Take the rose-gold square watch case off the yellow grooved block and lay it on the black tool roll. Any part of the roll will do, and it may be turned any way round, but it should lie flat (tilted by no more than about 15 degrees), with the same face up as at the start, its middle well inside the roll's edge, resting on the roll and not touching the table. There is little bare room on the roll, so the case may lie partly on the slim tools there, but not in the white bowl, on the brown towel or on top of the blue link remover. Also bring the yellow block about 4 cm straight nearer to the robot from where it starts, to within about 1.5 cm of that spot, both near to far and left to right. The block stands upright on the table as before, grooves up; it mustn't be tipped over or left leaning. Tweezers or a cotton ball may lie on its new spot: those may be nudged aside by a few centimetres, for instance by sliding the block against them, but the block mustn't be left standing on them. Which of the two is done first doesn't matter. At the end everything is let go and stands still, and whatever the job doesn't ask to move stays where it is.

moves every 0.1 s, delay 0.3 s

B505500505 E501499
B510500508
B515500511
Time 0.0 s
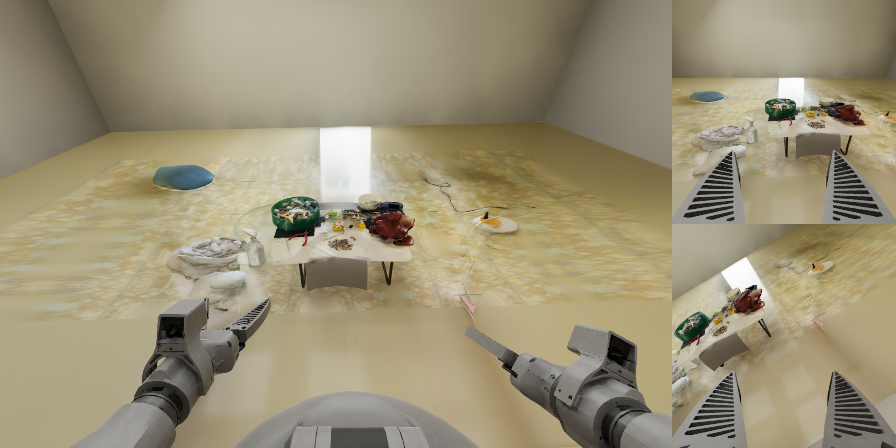C534 R579627325503564577587537466119e555593187 L448613343502536593600500498119e438584179 E500533

B518500513
B520499513
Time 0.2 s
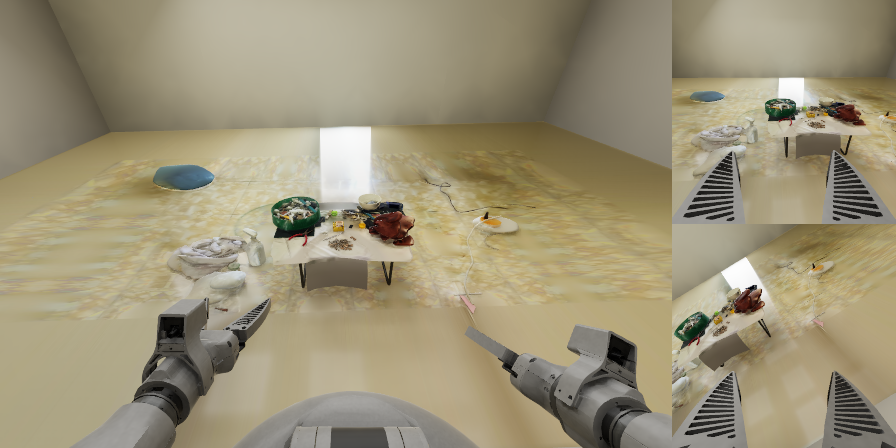C534 R579627325503564577587537466119e555593188 L448613343502536593600500498119e438584179 E500533

B521499513
B521499513
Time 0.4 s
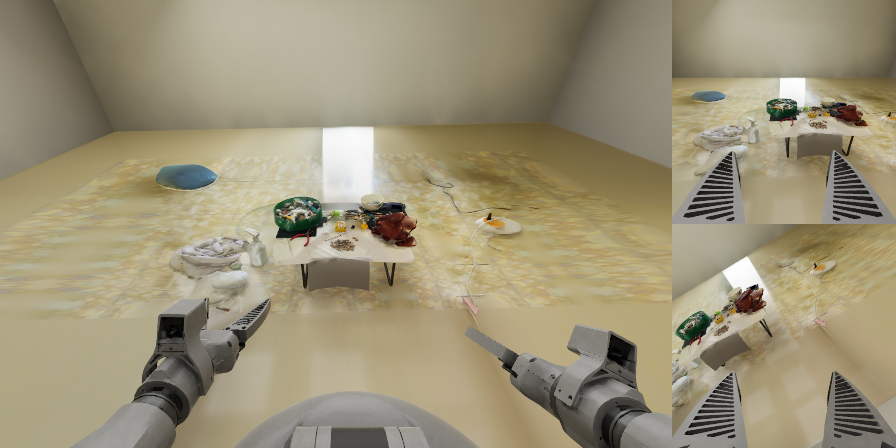C534 R579627325503564577587537466119e555593187 L448613343502536593600500498119e438584179 E500533

B522499513
B522499513
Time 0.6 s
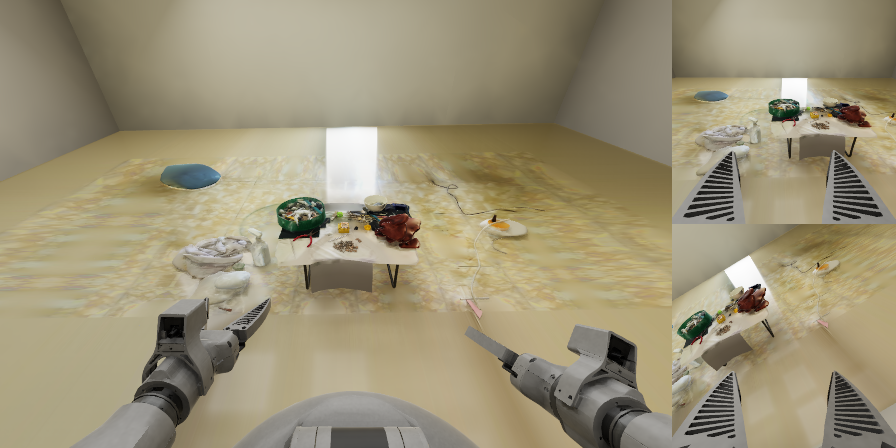C534 R579627325503564577587537466119e555593187 L448613343502536593600500498119e438584179 E500533

B521499513
B521499513
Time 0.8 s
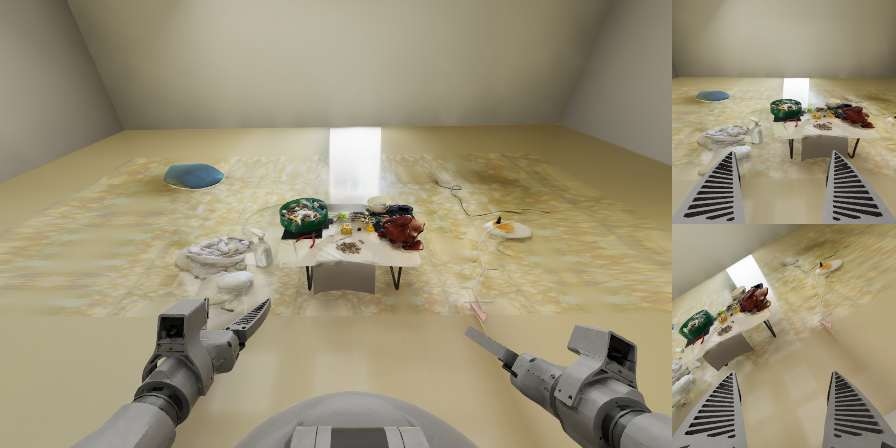C534 R579627325503564577587537466119e555593187 L448613343502536593600500498119e438584179 E500533

B521499513
B521499513
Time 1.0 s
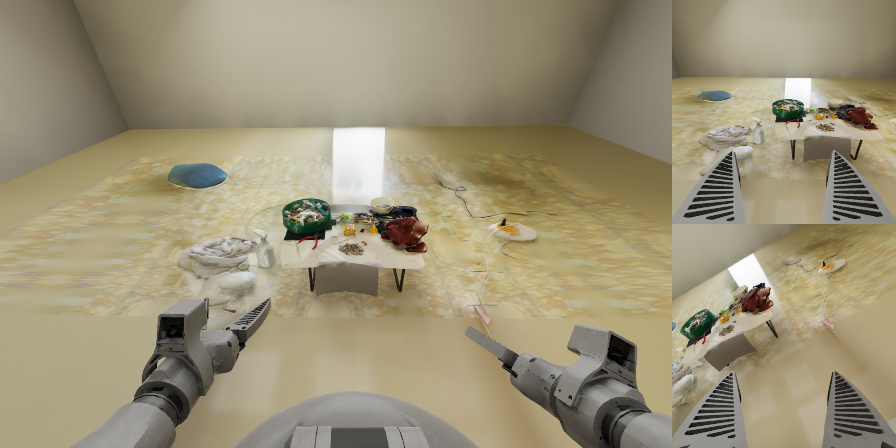C534 R579627325503564577587537466119e555593187 L448613343502536593600500498119e438584179 E500533

B522499513
B522500513
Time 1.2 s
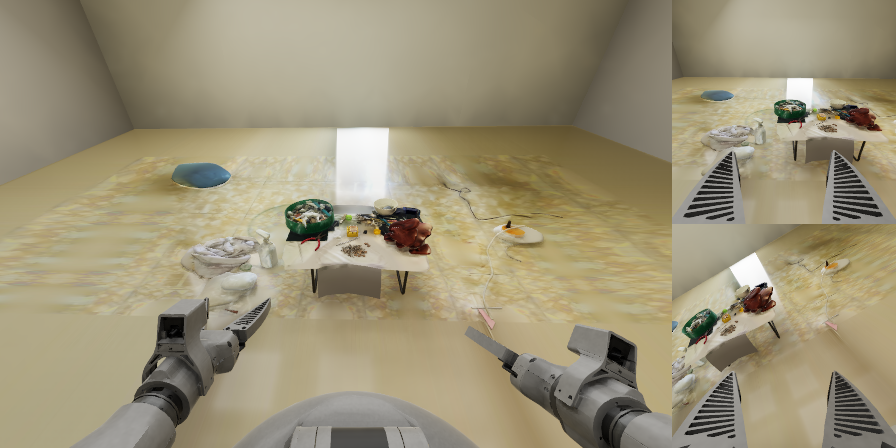C534 R579627325503564577587537466119e555593187 L448613343502536593600500498119e438584179 E500533

B522500513
B521500513
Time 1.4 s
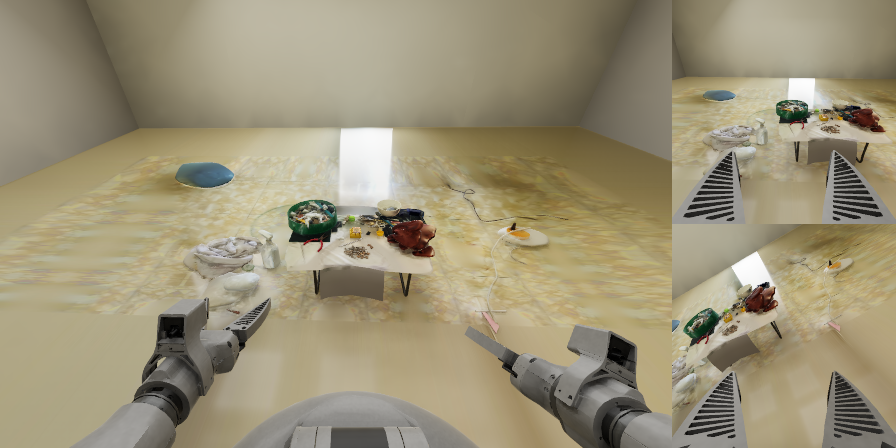C534 R579627325503564577587537466119e555593187 L448613343502536593600500498119e438584179 E500533

B521500513
B521500513
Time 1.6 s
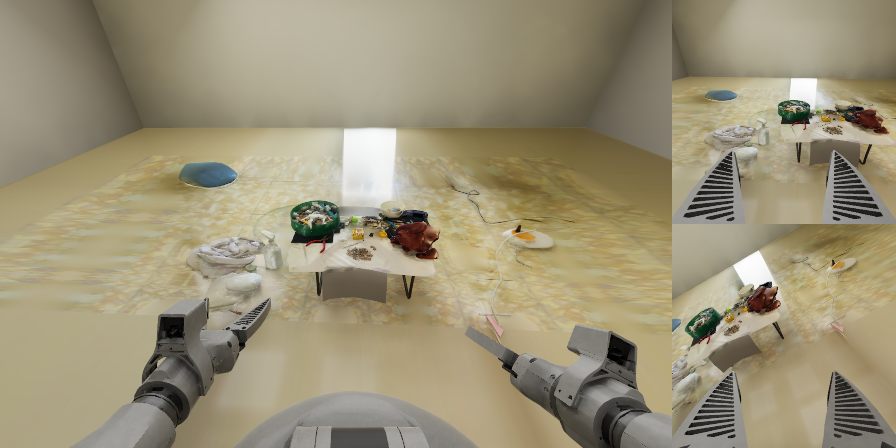C534 R579627325503564577587537466119e555593187 L448613343502536593600500498119e438584179 E500533

B521500513
B522501513
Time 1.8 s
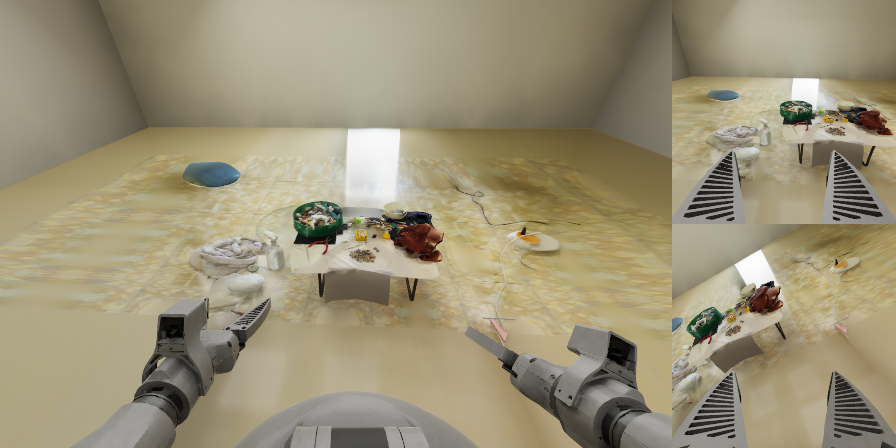C534 R579627325503564577587537466119e555593187 L448613343502536593600500498119e438584179 E500533

B522501513
B522501513
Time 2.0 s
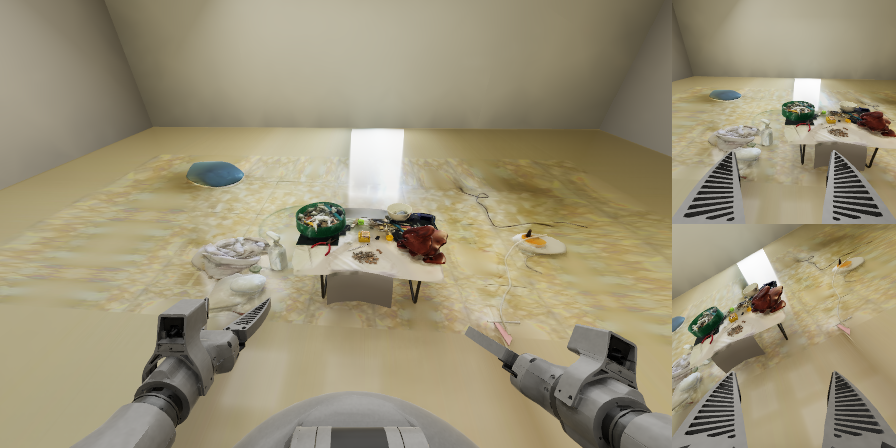C534 R579627325503564577587537466119e555593187 L448613343502536593600500498119e438584179 E500533

B522501513
B522501513
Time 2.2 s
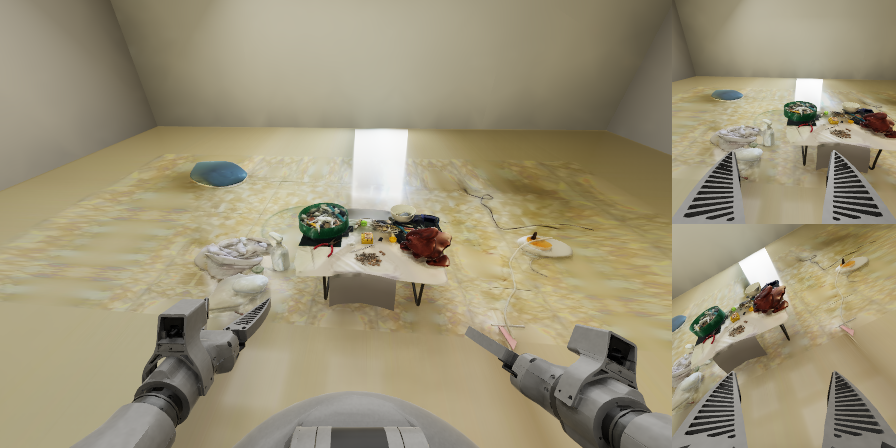C534 R579627325503564577587537466119e555593187 L448613343502536593600500498119e438584179 E500533

B521501513
B521501513
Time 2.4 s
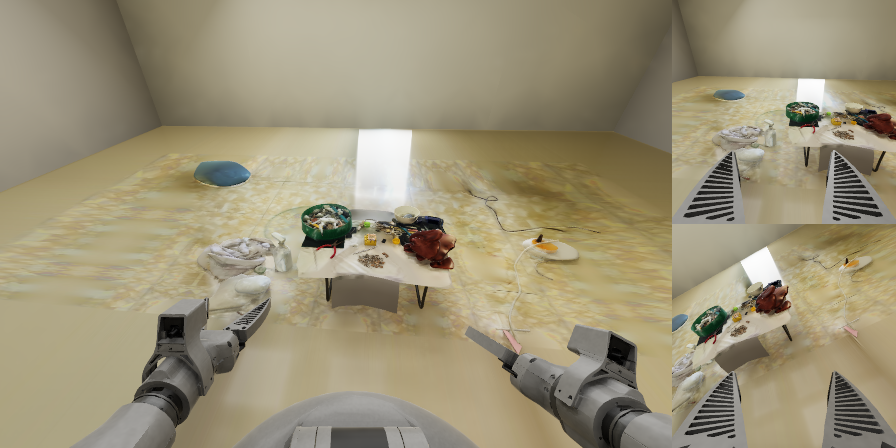C534 R579627325503564577587537466119e555593187 L448613343502536593600500498119e438584179 E500533

B521501513
B522500513
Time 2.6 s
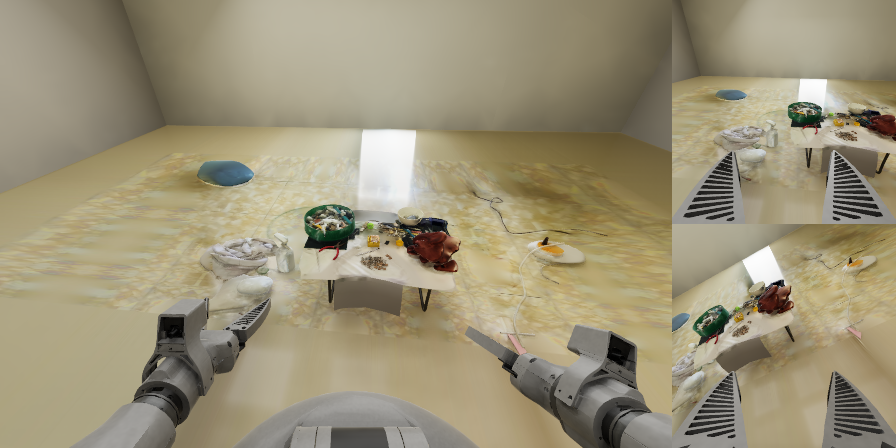C534 R579627325503564577587537466119e555593187 L448613343502536593600500498119e438584179 E500533

B522500513
B522500513
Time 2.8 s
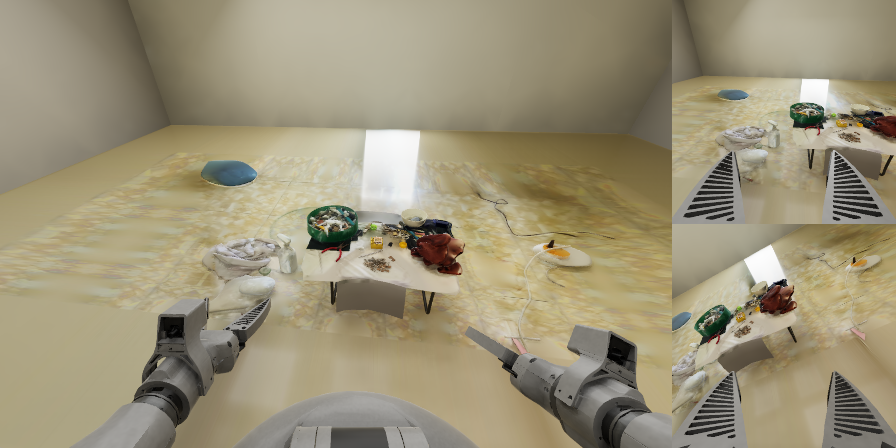C534 R579627325503564577587537466119e555593187 L448613343502536593600500498119e438584179 E500533

B522501513
B522501513
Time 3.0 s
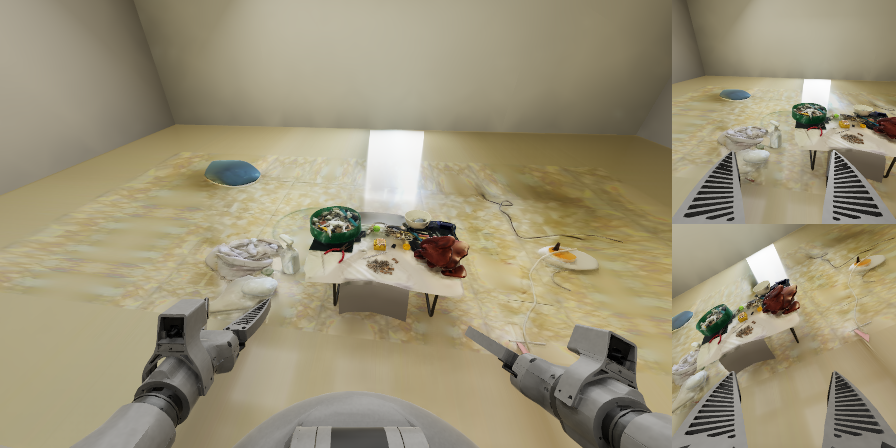C534 R579627325503564577587537466119e555593187 L448613343502536593600500498119e438584179 E500533

B522501513
B521501513
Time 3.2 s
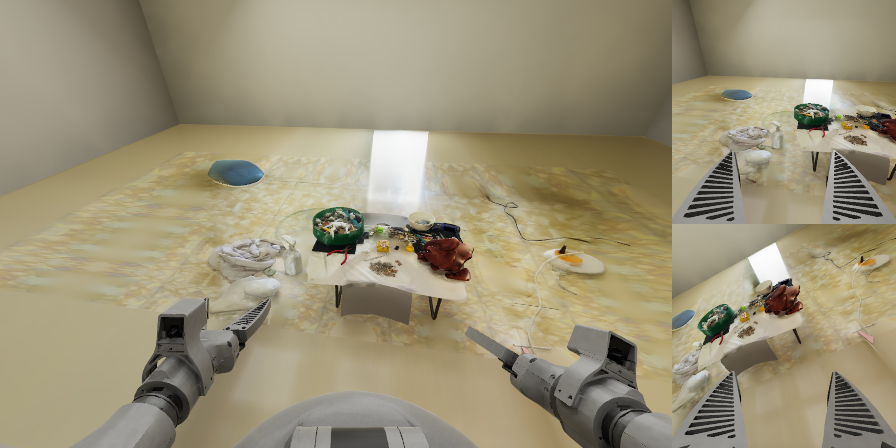C534 R579627325503564577587537466119e555593187 L448613343502536593600500498119e438584179 E500533

B521500513
B521500513
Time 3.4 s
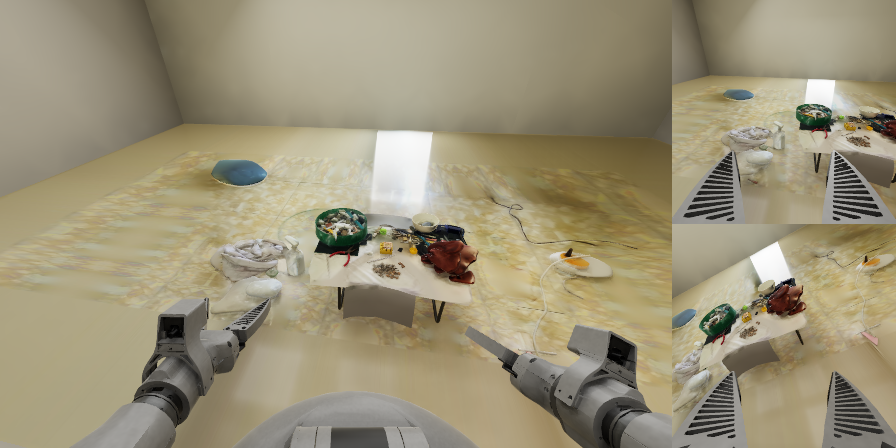C534 R579627325503564577587537466119e555593187 L448613343502536593600500498119e438584179 E500533

B522500513
B522501513
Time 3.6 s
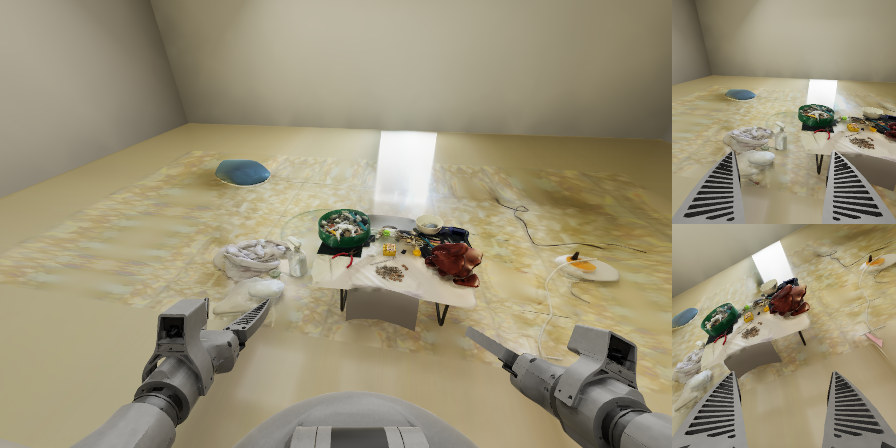C534 R579627325503564577587537466119e555593187 L448613343502536593600500498119e438584179 E500533

B522501513
B522501513
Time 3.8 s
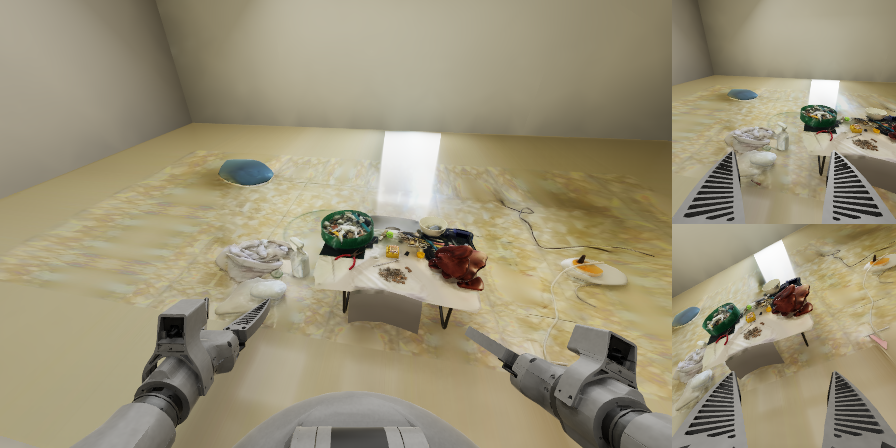C534 R579627325503564577587537466119e555593187 L448613343502536593600500498119e438584179 E500533

B522501513
B522500513
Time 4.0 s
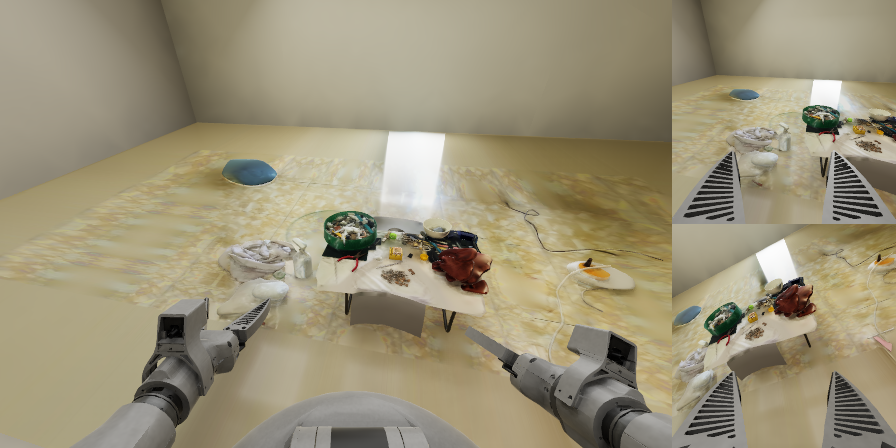C534 R579627325503564577587537466119e555593187 L448613343502536593600500498119e438584179 E500533

B522500513
B522500513
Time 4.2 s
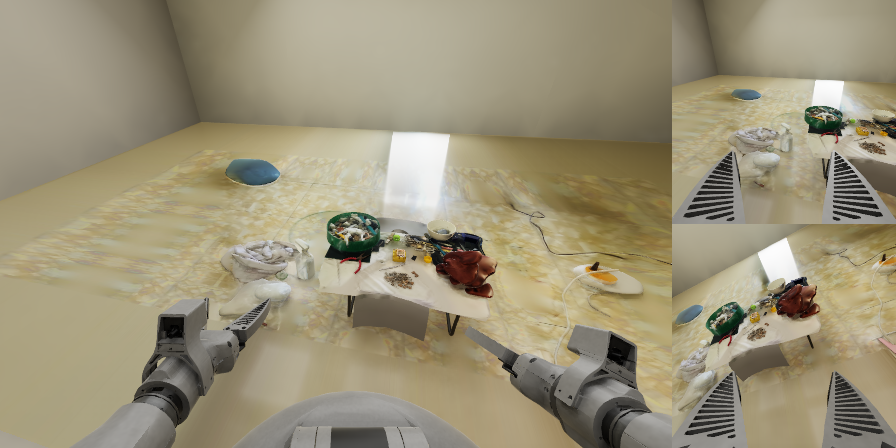C534 R579627325503564577587537466119e555593187 L448613343502536593600500498119e438584179 E500533

B522501513
B521501513
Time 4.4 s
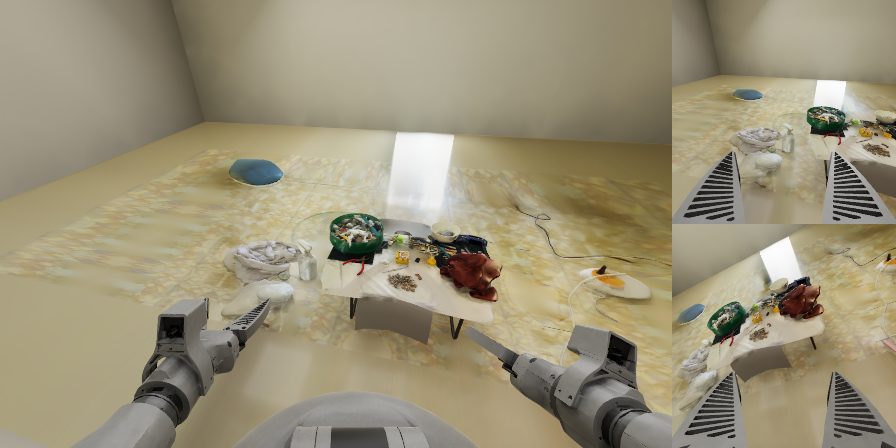C534 R579627325503564577587537466119e555593187 L448613343502536593600500498119e438584179 E500533

B521501513
B521501513
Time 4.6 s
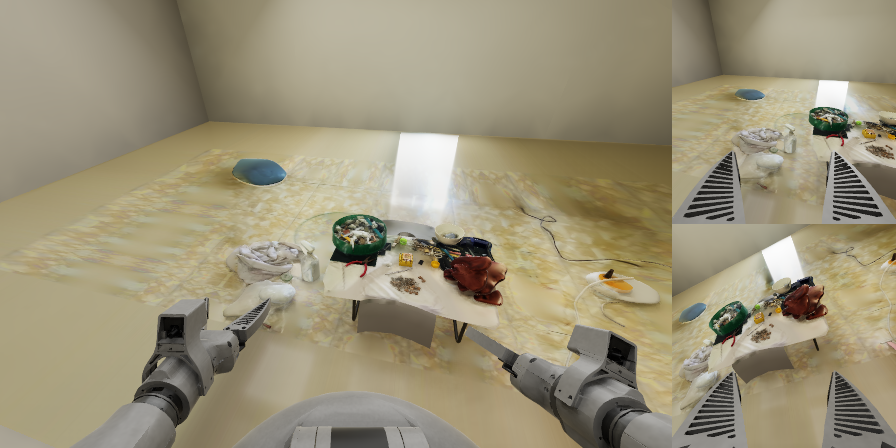C534 R579627325503564577587537466119e555593187 L448613343502536593600500498119e438584179 E500533

B522500513
B522500513
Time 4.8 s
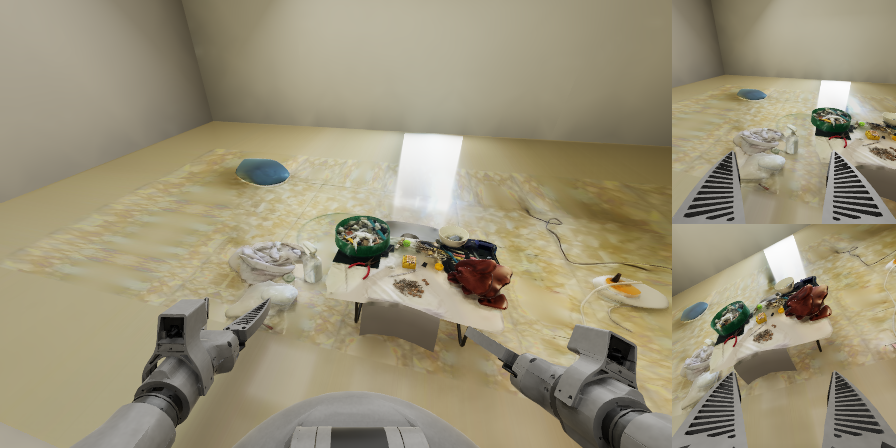C534 R579627325503564577587537466119e555593187 L448613343502536593600500498119e438584179 E500533

B522500513
B522500513
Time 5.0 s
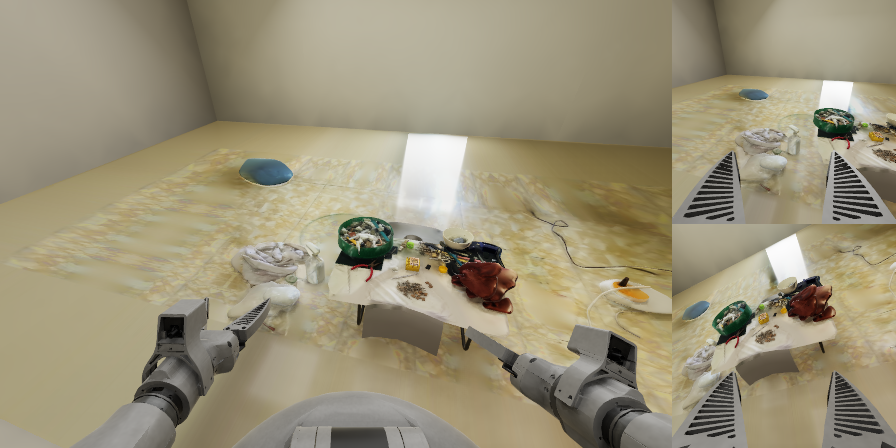C534 R579627325503564577587537466119e555593187 L448613343502536593600500498119e438584179 E500533

B522500513
B522501513
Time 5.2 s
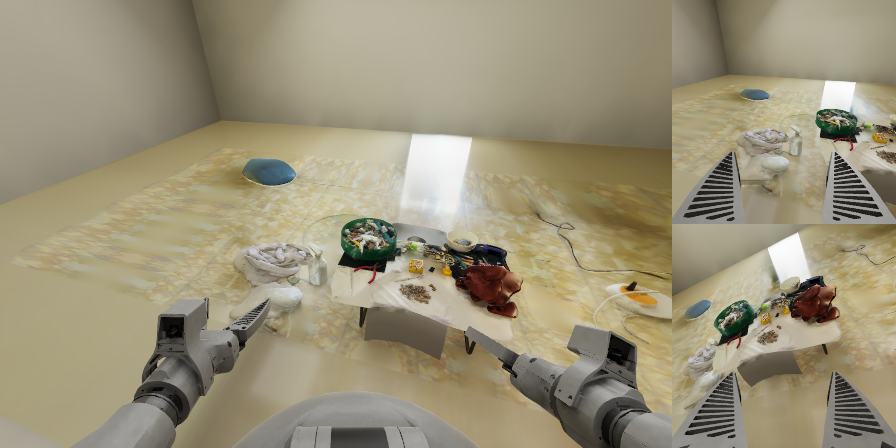C534 R579627325503564577587537466119e555593187 L448613343502536593600500498119e438584179 E500533

B522501513
B522501513
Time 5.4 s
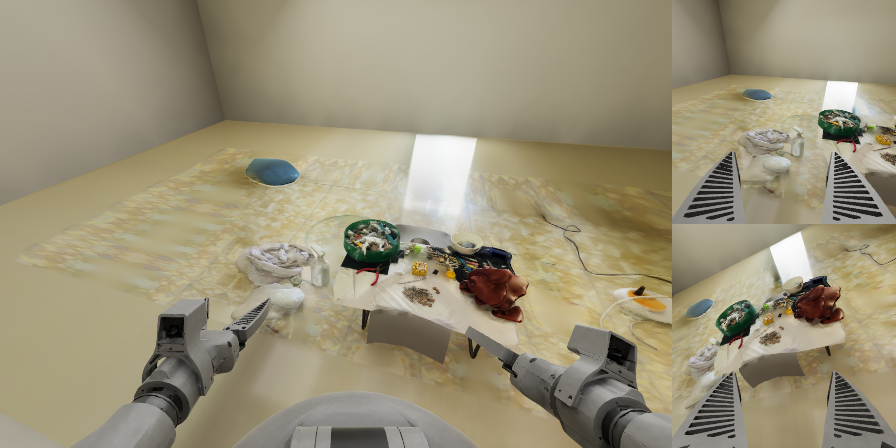C534 R579627325503564577587537466119e555593187 L448613343502536593600500498119e438584179 E500533

B522500513
B522500513
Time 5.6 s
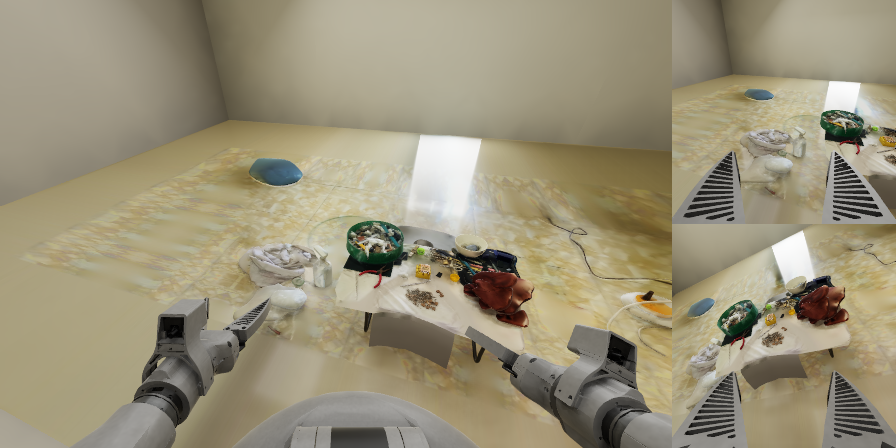C534 R579627325503564577587537466119e555593187 L448613343502536593600500498119e438584179 E500533

B522500513
B522500513
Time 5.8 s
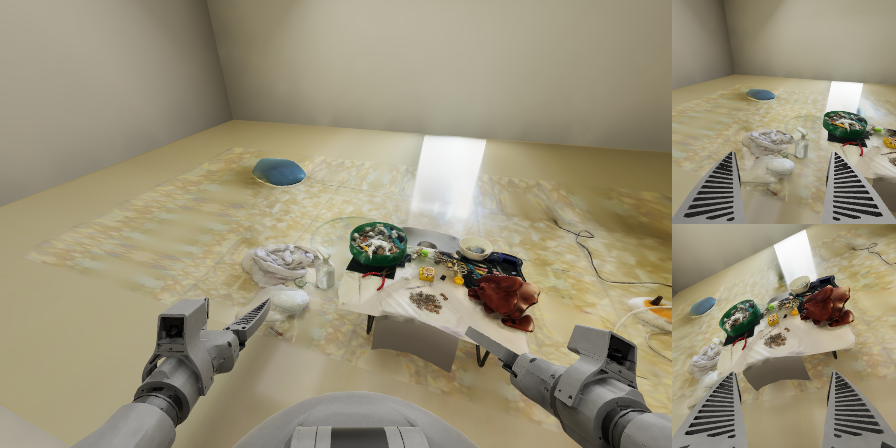C534 R579627325503564577587537466119e555593187 L448613343502536593600500498119e438584179 E500533

B522500513
B522501513
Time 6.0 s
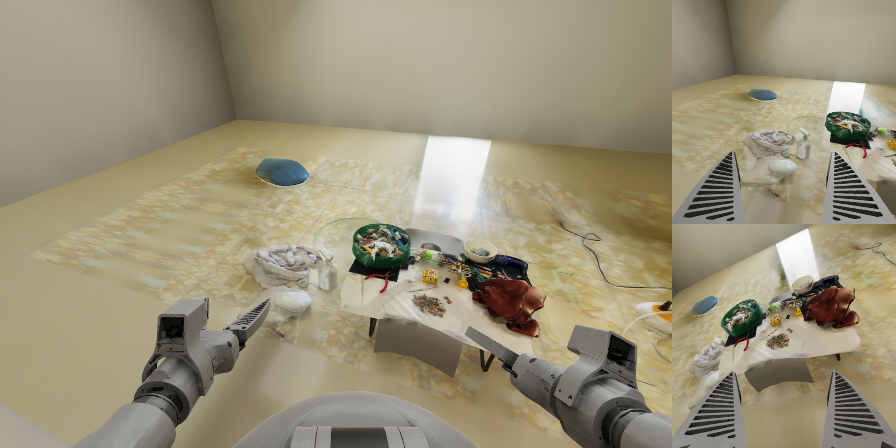C534 R579627325503564577587537466119e555593187 L448613343502536593600500498119e438584179 E500533

B521501513
B521501513
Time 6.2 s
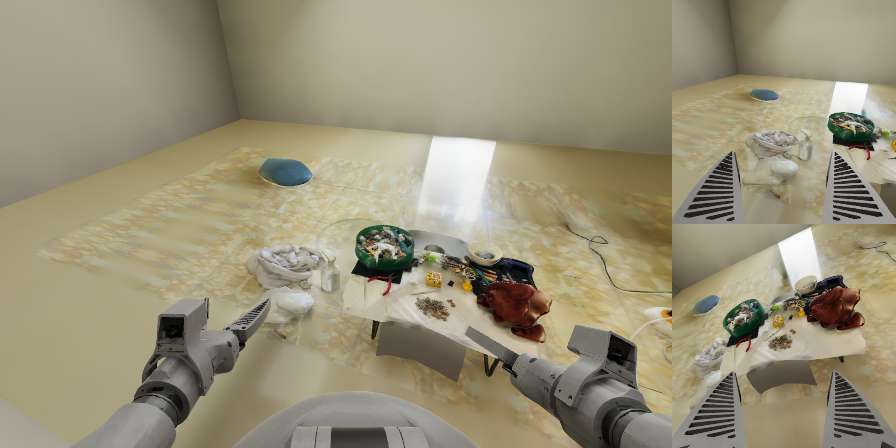C534 R579627325503564577587537466119e555593187 L448613343502536593600500498119e438584179 E500533

B521500513
B522500513
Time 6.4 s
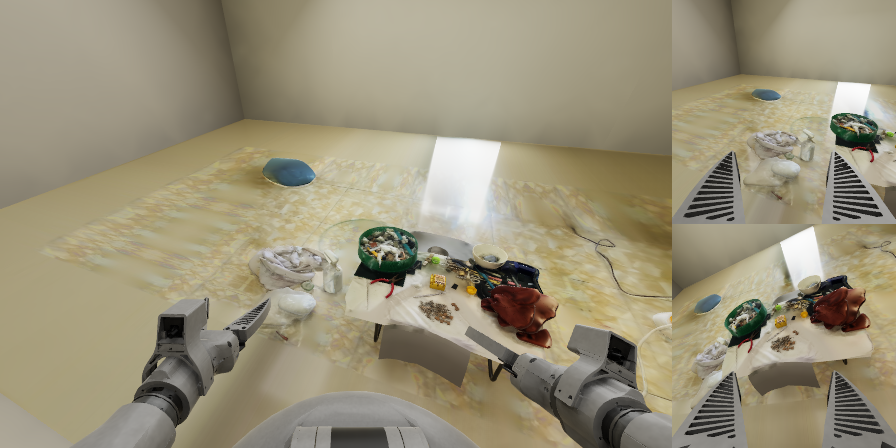C534 R579627325503564577587537466119e555593187 L448613343502536593600500498119e438584179 E500533

B522500513
B522500513
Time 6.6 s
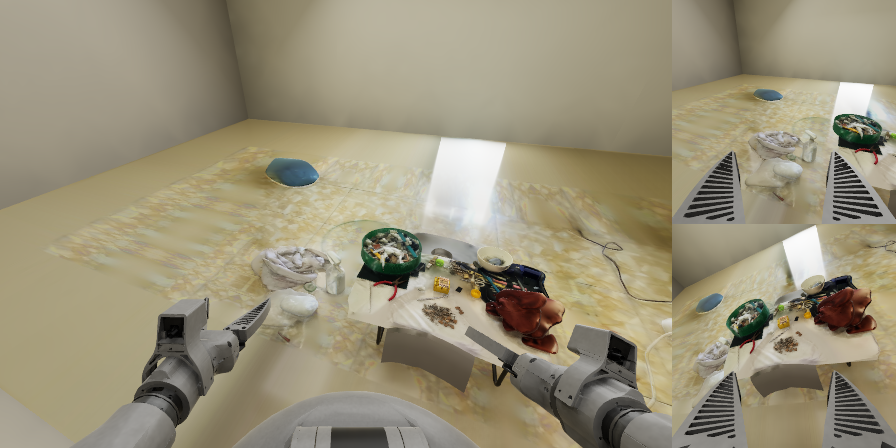C534 R579627325503564577587537466119e555593187 L448613343502536593600500498119e438584179 E500533

B522500513
B522500513
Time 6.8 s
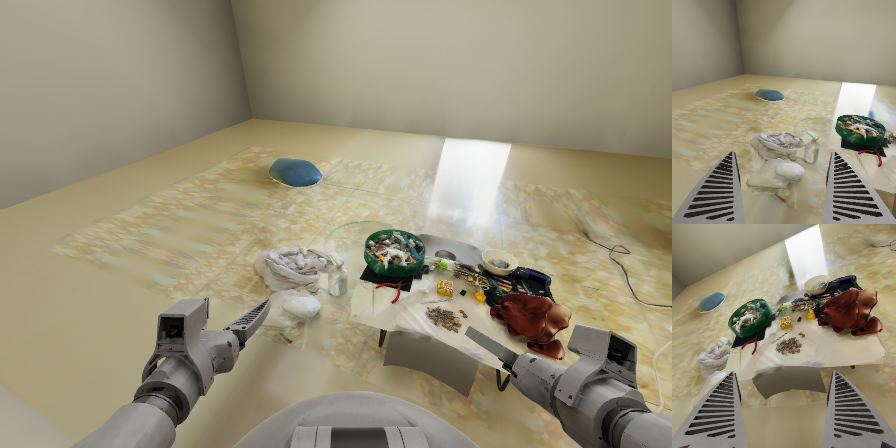C534 R579627325503564577587537466119e555593187 L448613343502536593600500498119e438584179 E500533

B522500513
B522500514
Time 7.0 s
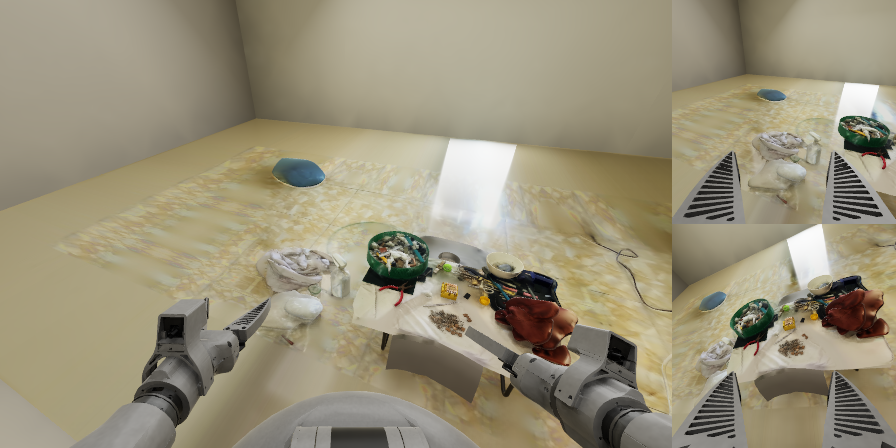C534 R579627325503564577587537466119e555593187 L448613343502536593600500498119e438584179 E500533

B522500513
B522500513
